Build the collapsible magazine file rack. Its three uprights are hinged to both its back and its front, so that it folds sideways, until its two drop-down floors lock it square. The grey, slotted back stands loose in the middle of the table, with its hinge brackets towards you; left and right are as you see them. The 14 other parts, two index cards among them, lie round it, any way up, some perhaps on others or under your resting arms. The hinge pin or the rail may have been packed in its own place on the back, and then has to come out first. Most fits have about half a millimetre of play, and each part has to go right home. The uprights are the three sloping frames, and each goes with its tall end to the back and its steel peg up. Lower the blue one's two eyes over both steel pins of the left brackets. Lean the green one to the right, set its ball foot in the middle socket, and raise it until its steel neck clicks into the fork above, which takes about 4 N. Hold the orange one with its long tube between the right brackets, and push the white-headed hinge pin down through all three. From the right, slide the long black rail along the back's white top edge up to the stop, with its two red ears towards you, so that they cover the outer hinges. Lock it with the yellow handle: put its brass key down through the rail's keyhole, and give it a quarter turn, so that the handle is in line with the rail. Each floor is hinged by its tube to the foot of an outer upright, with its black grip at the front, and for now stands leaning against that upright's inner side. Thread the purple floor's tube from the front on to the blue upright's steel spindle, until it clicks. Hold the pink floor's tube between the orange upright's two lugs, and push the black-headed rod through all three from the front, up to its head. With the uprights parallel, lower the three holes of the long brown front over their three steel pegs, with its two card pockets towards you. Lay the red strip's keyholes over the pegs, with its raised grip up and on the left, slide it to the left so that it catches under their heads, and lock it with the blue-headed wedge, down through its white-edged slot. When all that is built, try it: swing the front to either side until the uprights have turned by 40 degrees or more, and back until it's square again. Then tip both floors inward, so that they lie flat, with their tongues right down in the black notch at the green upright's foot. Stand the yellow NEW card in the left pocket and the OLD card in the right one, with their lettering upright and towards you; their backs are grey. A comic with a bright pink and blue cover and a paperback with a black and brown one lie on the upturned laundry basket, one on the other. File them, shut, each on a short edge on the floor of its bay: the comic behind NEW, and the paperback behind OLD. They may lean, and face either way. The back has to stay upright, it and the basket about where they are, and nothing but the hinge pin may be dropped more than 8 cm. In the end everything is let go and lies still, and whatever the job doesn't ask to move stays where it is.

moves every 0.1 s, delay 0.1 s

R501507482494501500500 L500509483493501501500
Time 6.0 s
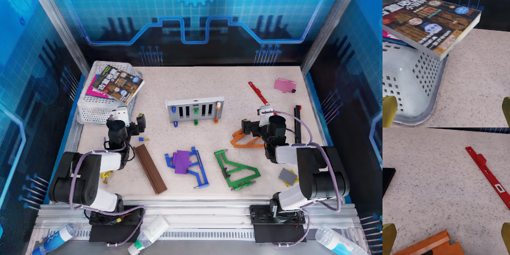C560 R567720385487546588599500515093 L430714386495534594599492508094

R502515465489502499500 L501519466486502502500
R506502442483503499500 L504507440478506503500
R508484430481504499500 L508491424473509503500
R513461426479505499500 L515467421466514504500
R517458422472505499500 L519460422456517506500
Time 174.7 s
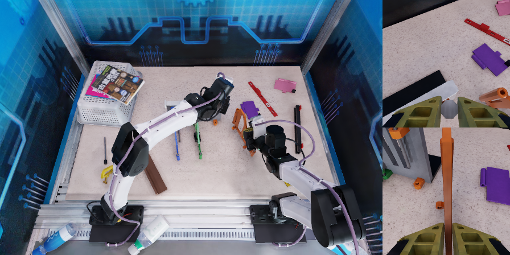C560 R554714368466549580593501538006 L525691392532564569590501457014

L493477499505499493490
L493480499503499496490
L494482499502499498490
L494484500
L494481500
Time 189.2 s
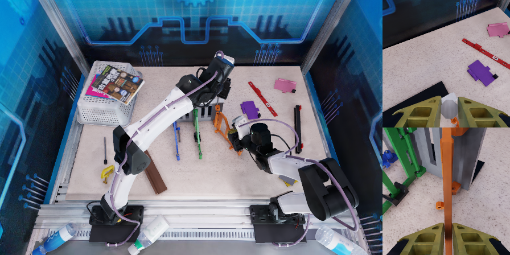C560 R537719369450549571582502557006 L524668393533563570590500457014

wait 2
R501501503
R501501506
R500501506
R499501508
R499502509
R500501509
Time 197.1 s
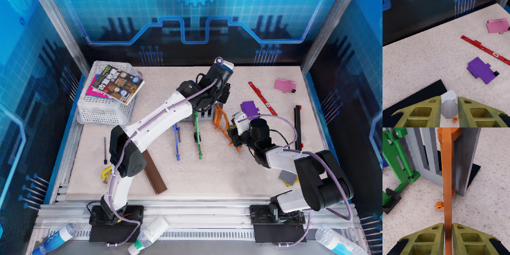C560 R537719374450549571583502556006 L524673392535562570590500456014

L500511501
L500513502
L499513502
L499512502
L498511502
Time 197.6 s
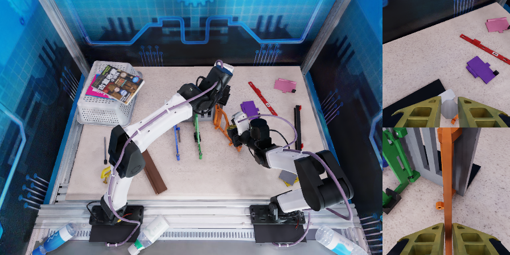C560 R537719374450549571583502556006 L525677392535562570589500455014

L498510501
L498510501
L498513502
L499516502
L499517502
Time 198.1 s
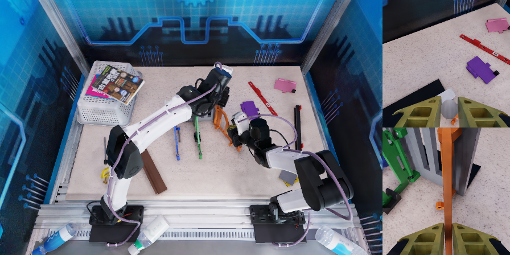C560 R537719374450549571583502556006 L525677391536561571589499455014

L500520503498500503490
L500523503498500503490
L500525503498500503490
L500528503498500503490
L501530504497500504490
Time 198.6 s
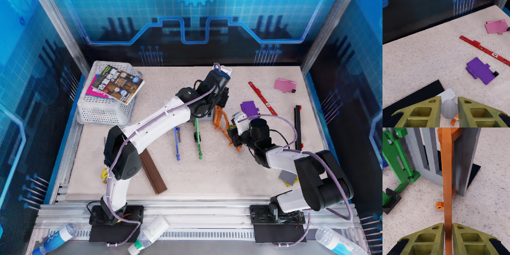C560 R537719374450549571583502556006 L524677391537559571589498455014

L500500500500500500490
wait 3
R500500499 L500501502499500501490
R501499498 L501501504498500503490
R501499499 L501501505497500503490
L501504507497500505490
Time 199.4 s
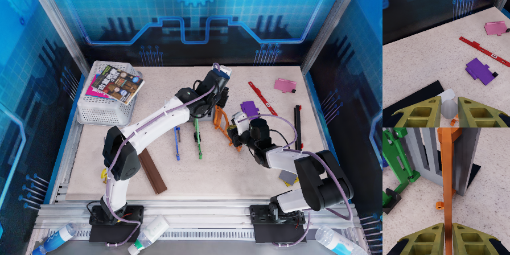C560 R537719374450549571583502556006 L524674391538559572589498455014

L501515507496500505490
R501499498 L501526506495500507490
L501532505494500508490
L502531506494500507490
L502528506495500506490
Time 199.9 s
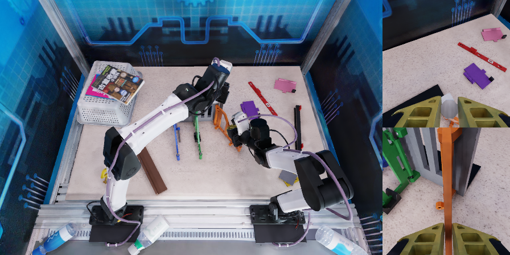C560 R537719374450549571583502556006 L524671391538558572589497455014

L502526506496500506490
L502525506496500506490
L501525506496500506490
L501524507496500505490
L502524507496500505490
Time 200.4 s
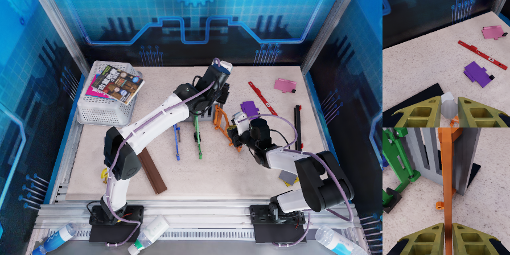C560 R537719373450550571582502556006 L524671391538559572589497455014

L502524506496500505490
L502524506496500505490
L502524506496500506490
L502524506496500506490
L502524506496500505490
L502525507496499505490
L502525506496499506490
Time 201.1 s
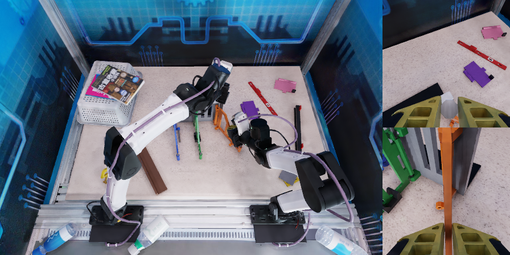C560 R537719373450550571582502557006 L524671391538559571589497455014

L502525506496500506490
L501525507496499506490
L501525508497499506490
L501526507497499506490
L501525507497499505490
L501525508497499505490
L501525508496499505490
L501525508497499505490
R500500501 L501513504498500503490
R500500501 L500501500500500500490
R499500502 L500501501
R499500502 L499502503499500501490
R499500502 L499502503
R499499503 L499502504499500502490
R499499503 L499501504
R499499503 L499502505498499503490
R499499503 L499506505498499504490
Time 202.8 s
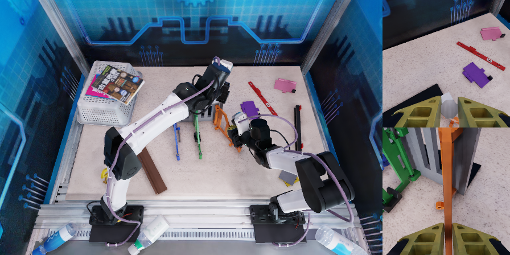C560 R538719373450550571582502557006 L524667391539557572589496454014

R499499503 L499511506497499505490
R499499503 L499519507496499506490
R499499503 L499522507495499507490
R499499502 L500524508495500507490
R499499502 L501526508495500508490
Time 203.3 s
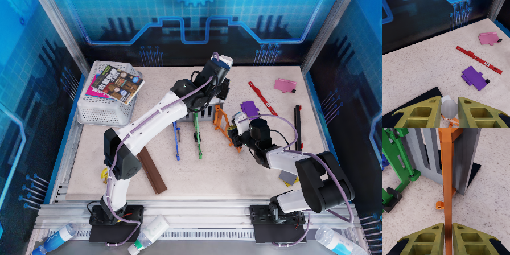C560 R537719373450550571582502557006 L524664390540557572589496454014

R499499502 L502528508495500508490
R499499502 L502528508495500508490
R499499502 L502527508495500507490
R499499502 L501527507495500507490
R500499502 L502526507496500507490
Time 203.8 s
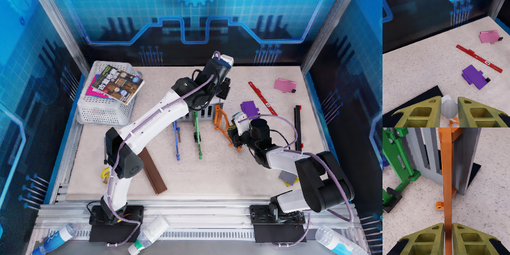C560 R537719373450550571582502557006 L524664391539558571589497454014

L502526507496500506490
L502526507496500506490
L502526507496500506490
L502526507496500506490
L502526507496500506490
L502526507496500506490
L501524506497500506490
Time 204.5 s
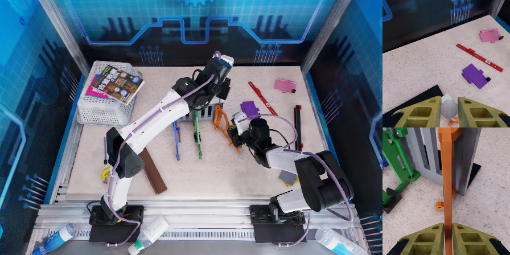C560 R537719374450550571582502557006 L525668391537561570589498454014

L499516504498500504490
L498505503
L497500503
L497499503
L497499502
L497499502
L497500503
L497499502
L497499502
L497500502
L497500503
L497500502
L497500503
L497500503
L497499503
L497500503
L496501504
L496501504
L495502504
L495503505
L494503505
L494504505
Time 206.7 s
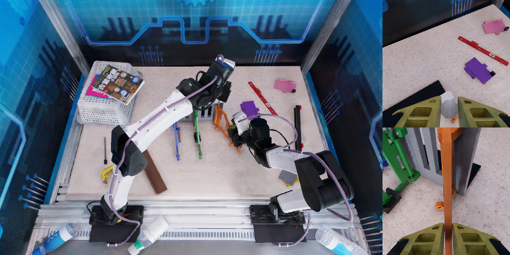C560 R537719374450550571583502556006 L525671392536563569589500454014

L494504505
L495502504
L497498504
L497496504
L497497504
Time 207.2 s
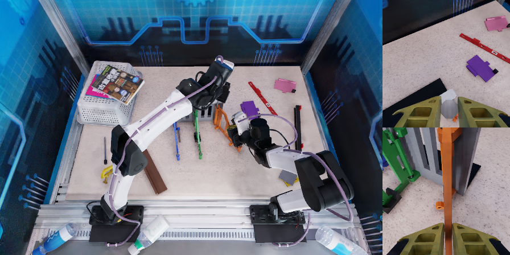C560 R537719374450550571583502556006 L524673392535564568589500454014

L497497504
L497496504
L497497504
L497497504
L497497504
L497497504
L497496504
L497497503
L497497501
L497497500
L497497499
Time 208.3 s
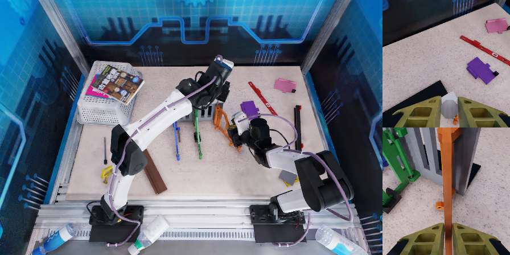C560 R537719374450550571583502556006 L524673393536563569589500454014

L497497499
L497497499
L497497499
L497497499
L497497499
L497497499
L497497499
L497497499
L497497499
L497497499
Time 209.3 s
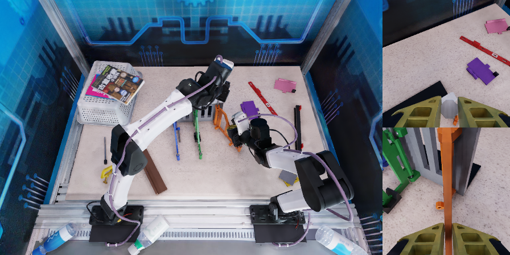C560 R537719374450550571583502556006 L525673393536563569589500454014

L497497499
L497497499
L497497498
L497497498
L496497498
L497497498
L497497498
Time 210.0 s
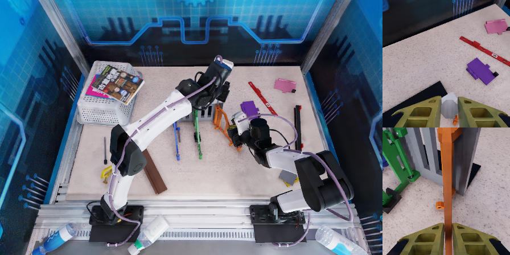C560 R537719374450550571583502556006 L524673393536562569589500454014

L497497498
L496498498
L497499498
L497500498
L498501498
L498502499
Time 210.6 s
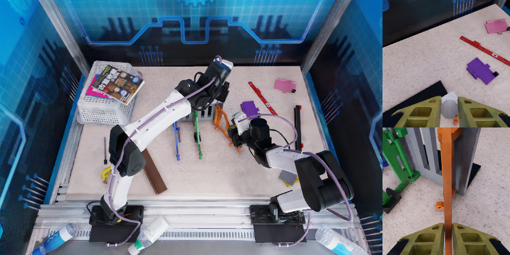C560 R537719374450550571583502556006 L524673393536562569589500454014

L499503499
L499504499
L499505499
L499506499
L499507499
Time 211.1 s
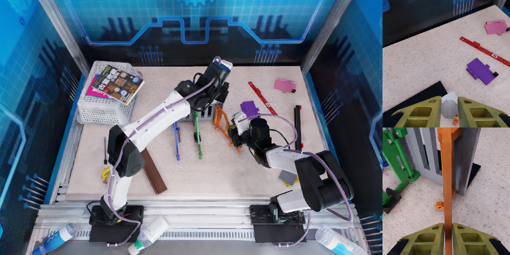C560 R537719374450550571583502556006 L524673393537562570589499454014

L500509500
L500510500
L500511500
L500512500
L500512500498500502490
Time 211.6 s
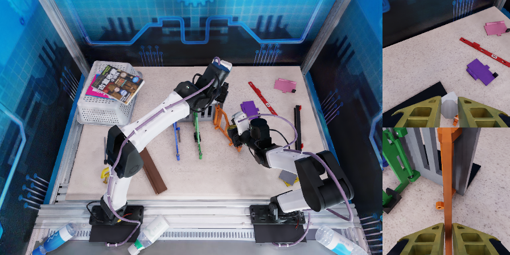C560 R537719374450550571583502556006 L523673393537561570589499454014

L500512500498500502490
L501512500498500503490
L500512500498500503490
L500512500498500503490
L500512500498500503490
L500512500498500503490
L501512500498500503490
L500512500498500503490
L500511500498500503490
L500511500498500503490
L500511500498500503490
L500511500498500503490
L500511500498500502490
L500511500498500502490
L500511500498500502490
L500511500498500502490
L500511500498500503490
L500500500500500500490
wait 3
L500499500
hold
L500498500
L500497500
L500496500
L500496500
L501496500499500501490
L502496499
L502496499
L503496500
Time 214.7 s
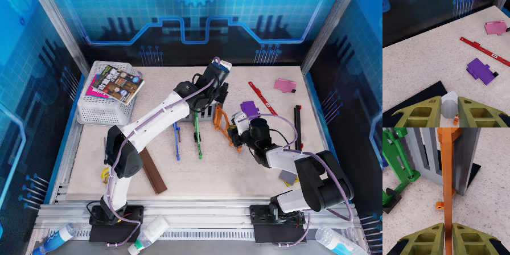C560 R537719374450550571583502556006 L523673392537562570589499454014

L504496500499500501490
L505495500
L505495500
L505495499
L504495499
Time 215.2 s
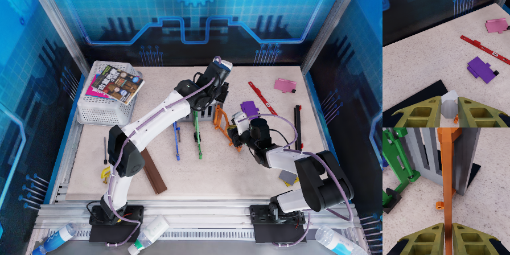C560 R537719374450550571583502556006 L523673392536563569589500454014

L505495500
L505495499
L505495500
L505495500
L505495499
L505495499
L505496500
L505495500
L505495500
L505495499
L505495499
L504495500
L505495500
L505495499
L505495499
L505495499
L505495500
L505495499
